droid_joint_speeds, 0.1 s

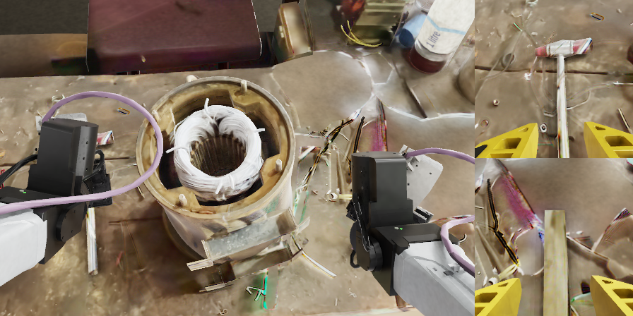R joints 5 77 36 -9 32 31, 329 -290 97, 59 -48 -65, -62 -79 2, 52. L joints -13 87 46 -7 -18 -15, 387 194 95, 69 16 -71, 17 -98 -5, 34. Camera 1 0 720, 55 -7 -83, -4 -100 6

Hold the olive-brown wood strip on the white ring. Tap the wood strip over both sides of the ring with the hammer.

done
